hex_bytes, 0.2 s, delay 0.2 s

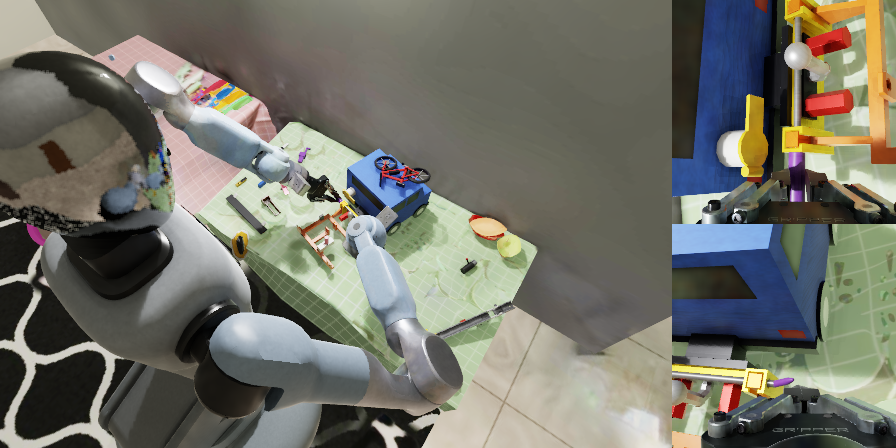R 119 1061 644, 15 85 50, 70 27 -66, 0. L 11 1062 789, 64 75 15, -62 62 -48, 13. Camera 1122, 0 84 55, 100 0 0

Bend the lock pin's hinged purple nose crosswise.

8067F77FA800800800FFF800800800800800800FFF
